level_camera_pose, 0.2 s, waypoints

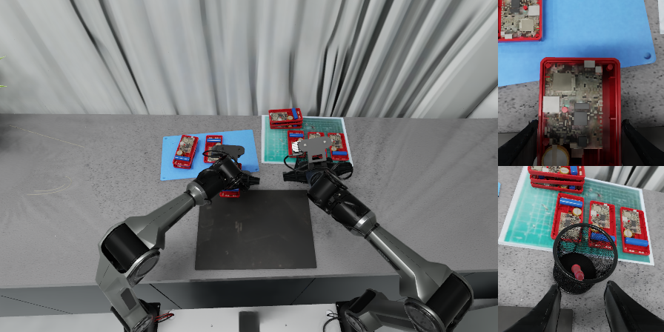R 189 647 441, 10 65 75, 97 -22 6, 31. L -41 756 457, 0 86 51, 100 2 -4, 60. Camera 821, 2 83 56, 100 -2 0
R547662360510565575597478506031 L490689364500586551600502496060

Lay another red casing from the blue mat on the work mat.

R547662360510565575597478506030 L493692357498587549600505496048
